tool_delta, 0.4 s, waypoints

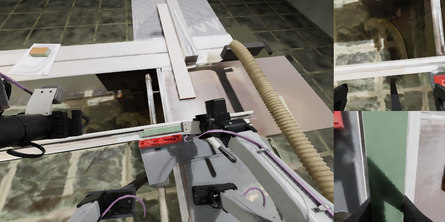R 156 537 175, -21 92 34, -14 -38 92, 26. L -287 342 121, -2 89 45, 100 -1 7, 90. Camera 637, 3 90 43, 100 -3 0

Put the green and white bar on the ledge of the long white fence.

R496491517509499501474
